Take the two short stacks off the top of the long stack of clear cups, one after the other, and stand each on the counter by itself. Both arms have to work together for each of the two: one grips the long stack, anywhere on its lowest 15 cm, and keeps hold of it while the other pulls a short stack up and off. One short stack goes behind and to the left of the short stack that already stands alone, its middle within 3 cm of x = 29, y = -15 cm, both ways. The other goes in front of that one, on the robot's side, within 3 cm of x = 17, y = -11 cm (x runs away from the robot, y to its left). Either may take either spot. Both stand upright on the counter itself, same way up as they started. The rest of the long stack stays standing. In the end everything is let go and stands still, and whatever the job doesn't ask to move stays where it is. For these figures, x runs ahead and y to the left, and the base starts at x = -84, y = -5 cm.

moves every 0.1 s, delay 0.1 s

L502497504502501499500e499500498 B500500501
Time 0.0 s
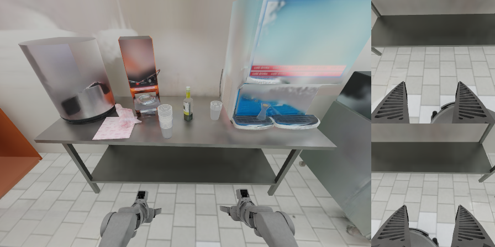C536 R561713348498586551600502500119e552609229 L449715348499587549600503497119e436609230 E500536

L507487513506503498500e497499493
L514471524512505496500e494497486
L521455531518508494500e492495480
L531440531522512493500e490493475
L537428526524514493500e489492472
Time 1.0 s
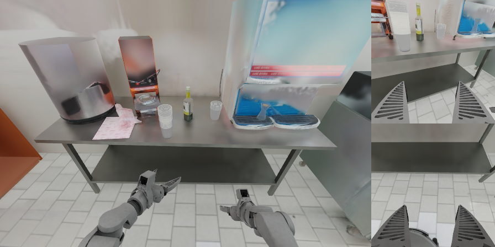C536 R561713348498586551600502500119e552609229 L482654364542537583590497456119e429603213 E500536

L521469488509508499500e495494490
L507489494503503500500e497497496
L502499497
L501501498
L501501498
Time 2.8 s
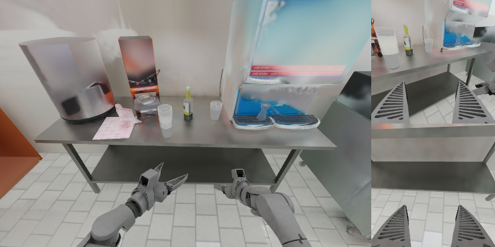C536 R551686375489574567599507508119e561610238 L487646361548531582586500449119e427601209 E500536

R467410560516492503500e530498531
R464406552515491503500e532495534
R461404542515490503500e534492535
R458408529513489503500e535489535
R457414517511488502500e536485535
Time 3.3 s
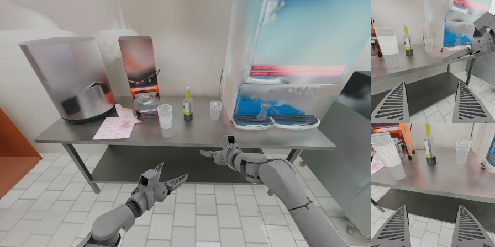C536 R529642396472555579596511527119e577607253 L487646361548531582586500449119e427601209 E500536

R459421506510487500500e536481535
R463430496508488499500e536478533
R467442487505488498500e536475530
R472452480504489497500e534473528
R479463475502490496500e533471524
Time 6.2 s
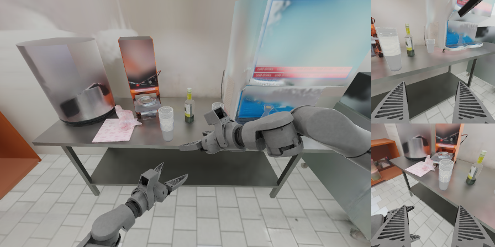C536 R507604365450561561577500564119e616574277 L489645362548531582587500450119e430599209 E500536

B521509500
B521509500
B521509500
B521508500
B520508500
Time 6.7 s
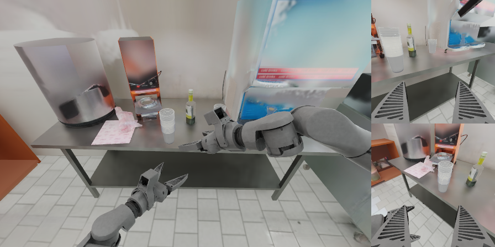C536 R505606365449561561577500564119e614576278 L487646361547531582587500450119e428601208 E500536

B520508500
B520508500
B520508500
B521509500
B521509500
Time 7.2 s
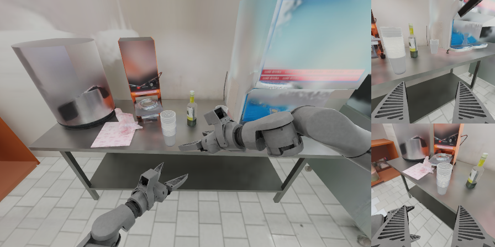C536 R506604367450561561577500564119e616574279 L488645363548531582587500450119e429599210 E500536

B521509500
B521509500
B520508500
B520508500
B520508500
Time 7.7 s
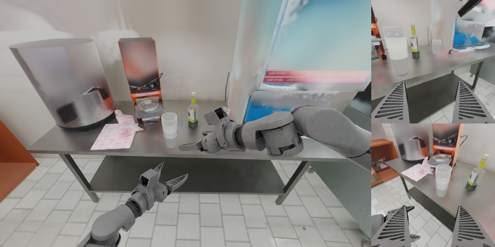C536 R505608365448561560576500566119e616578279 L487648360546531583588500452119e432603206 E500536

B520508500
B521509500
B521509500
B521509500
B521509500
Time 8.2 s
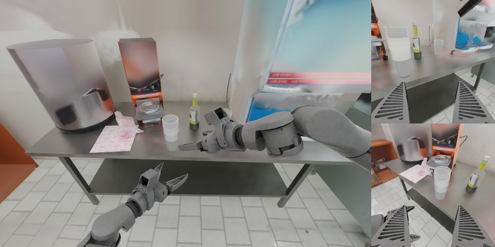C536 R505605366449561561577500564119e615575278 L487645362547531583587500450119e429600209 E500536

B520508500
B520508500
B520508500
B520508500
B521509500
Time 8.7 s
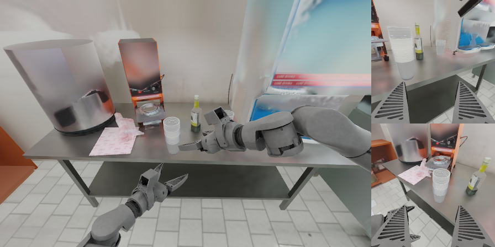C536 R505610365449561560576500565119e615580279 L487650361547531583587500451119e430605208 E500536

B521509500
B521509500
B521508500
B520508500
B520508500
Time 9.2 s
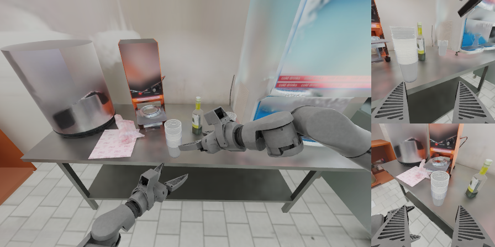C535 R507603365449561561577500564119e616573278 L489643362547531582587500450119e430598209 E500536

B520508500
B520509500
B520509500
B521509500
B521508500
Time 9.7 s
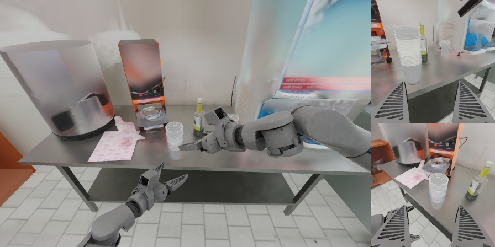C536 R504605365449561560576500565119e614575278 L486645361547531583587500451119e429600208 E500536

B521508500
B521508500
B520508500
B520509500
B520509500
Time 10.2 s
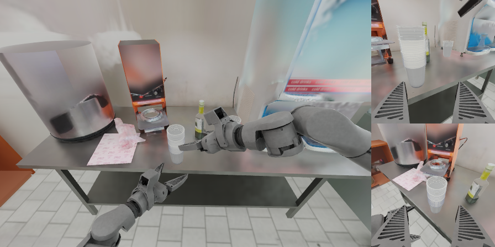C535 R503604365450561561578500563119e611574276 L484645362549531582586500449119e424599210 E500536

B520509500
B521509500
B521508500
B521508500
B521508500
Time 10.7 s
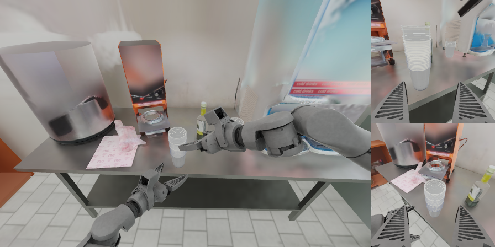C535 R503603369449561560577500564119e612573281 L485644365547531583587500451119e427598212 E500536

B520508500
B520509500
B520509500
B520509500
B521508500
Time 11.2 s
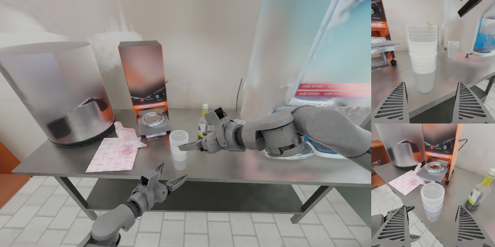C537 R504607363449561560576500564119e615577276 L486647359547531583587500451119e429602206 E500536

B521508500
B521508500
B516507500
B511505500
B507503500
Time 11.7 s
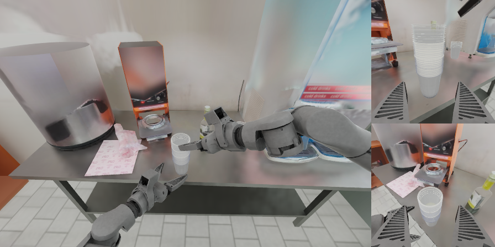C536 R504604365449561560576500564119e614574277 L486644361547531583587500451119e428599207 E500536

hold
hold
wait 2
R496504503 L503503505
R492507506 L505505510
R491509508 L506505513
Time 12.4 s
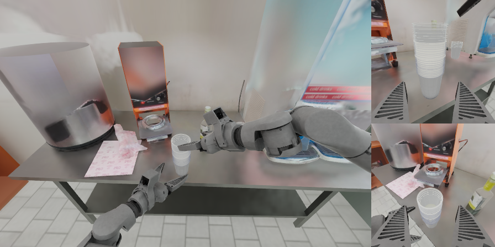C536 R501611362448561560576501565119e612581275 L486651358547531583587499451119e428605205 E500536

R492510508 L506504515
R492511508 L506504515
R492511507 L505504514
R495507504 L503503509
R496507504 L503502509
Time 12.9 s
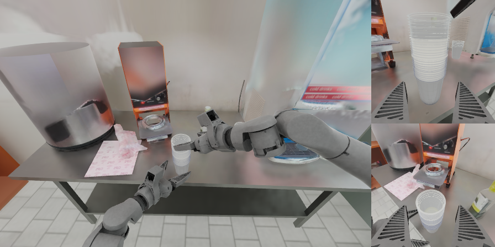C536 R497614365448561560576501565119e607584278 L488653364547531583587499451119e430608211 E500536

R496509505 L504503510
R495509505 L504503511
R495508505 L504502510
R497506504 L503501508
R497506503 L502501507
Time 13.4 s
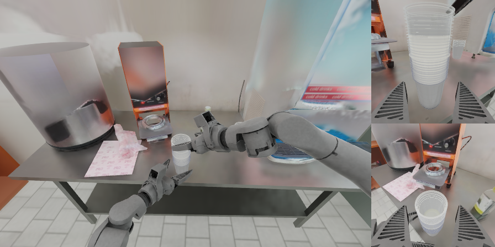C536 R494617368448561560576501565119e605586279 L491655367547531583587499451119e431609215 E500536

R497507503 L502501507
R497507504 L503501508
R498507504 L503501507
R498506503 L503500507
R498506502 L502500506
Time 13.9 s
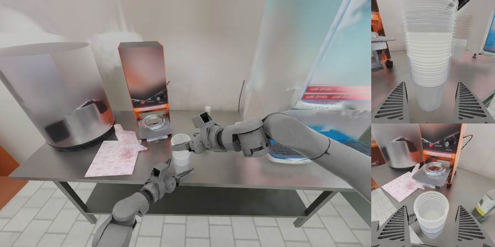C536 R492619369448561560576501565119e603587279 L492656370547531583587499451119e431610217 E500536

R498505503 L502500506
R499505503 L502500505501500501500
R500504502 L501499504
R499504501 L500499504
R499504501 L501499504
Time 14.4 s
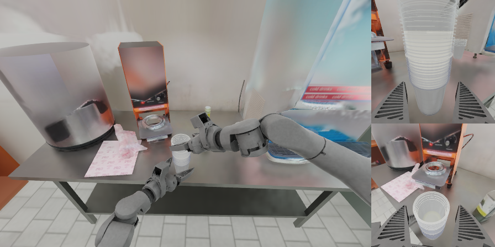C536 R492620370448561560576501565119e602587280 L492656371547531583587500451119e432610219 E500536

R499504502 L501499504
R499504502 L501499503
R499504502 L501500503
R499504502 L501500503
R499504502 L501499504
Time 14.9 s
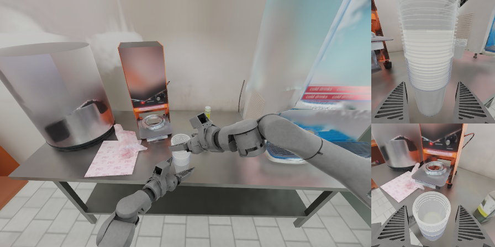C536 R491621371448561560576501565119e601588280 L493657372547531583587500451119e432611220 E500536

R499504502 L501499504
R500504502 L501499503
R499503502 L501499503
R499503502 L501499503
R499503502 L501500504
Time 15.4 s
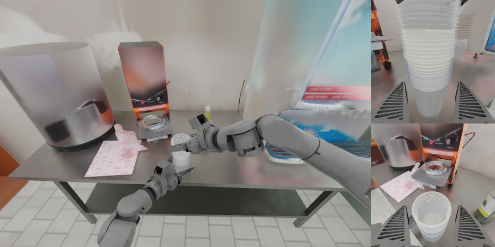C536 R490622372448561560576501565119e600588280 L493657373547531583587500451119e432611220 E500536

R500503502 L501500503
R500502501 L500499502
R500502501 L500498502
R500502501 L500498502
R500502501 L500499502
hold
L500499502
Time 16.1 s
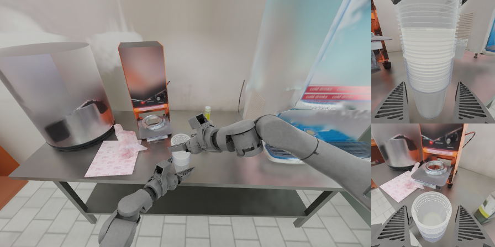C536 R490622372448561560576501565119e600588281 L493657373547531583587500451119e432611221 E500536

L500499502
L500499502
hold
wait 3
R500500500500500500493 L500500500500500500493
R500500500500500500493 L500500500500500500493
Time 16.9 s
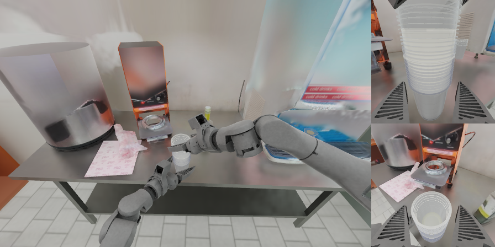C536 R490622372448561560576500565115e600588281 L493657373547531583587500451116e432611221 E500536

R500500500500500500486 L500500500500500500486
R500500500500500500486 L500500500500500500486
R500500500500500500486 L500500500500500500486
R500500500500500500486 L500500500500500500486
R500500500500500500486 L500500500500500500486
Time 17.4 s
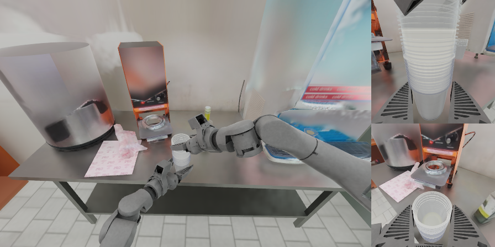C536 R490622372448561560576500565093e600588281 L493657373547531583587500451088e432611221 E500536

R501500500500500500486 L500500500500500500486
R500500500500500500493 L501500499500500500486
R500500500500500500493 L501500499500501500486
R500500500500500500493 L501500499500501500493
L501500499500500500493
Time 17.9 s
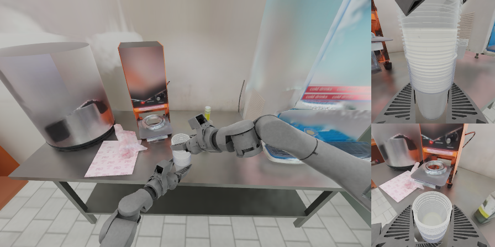C536 R490622372448561560576500565092e600588281 L493657374546531583587501451081e432611221 E500536

L501500499500500499493
hold
hold
hold
hold
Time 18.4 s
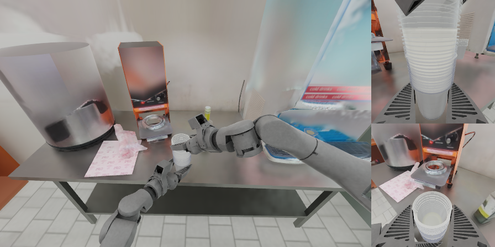C536 R490622372449561560576500565092e600588281 L493657374546531583587500451081e432611221 E500536

R500497500
R501495500
R500489500
R500485500
R499483500
R499484499
R499484499
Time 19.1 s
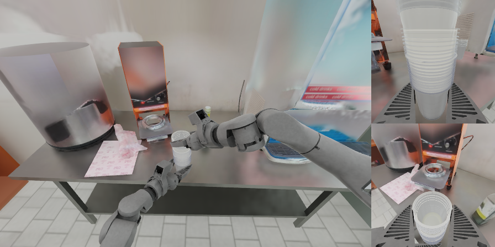C536 R490616372449561560576500565092e599586283 L494657373547531583587500451081e432611221 E500536

R500484499
R500483499
R499483499
R499484499
R499484500
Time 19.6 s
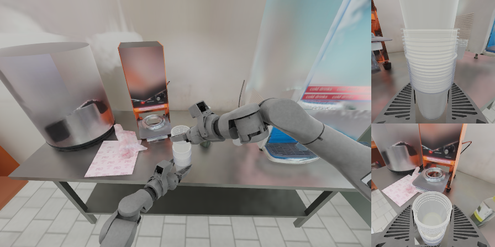C536 R490609372449561560576500565092e599583287 L494657373547531583587500451081e432611221 E500536

R499484500
R500484500
R500484500e504485510
R500484500e505483511
R501482502
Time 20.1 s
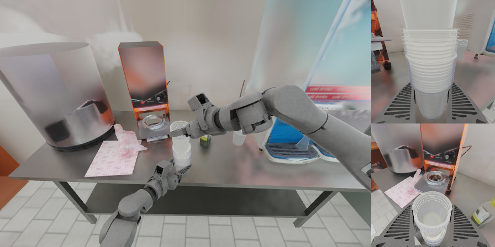C536 R490601372449561560576500565092e599578291 L494657373547531583587500451081e432611221 E500536

R500482501
R500484500
R500484500e506482509
R500488500e507482507
R501490502
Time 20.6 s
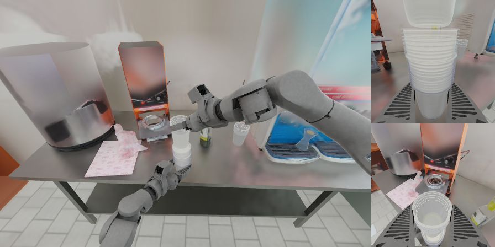C536 R490595372449561560576500565092e600574294 L494657373547531583587500451081e432611221 E500536

R500496500
R499499498
R499500498
R498500498
R499500498
hold
R499500498
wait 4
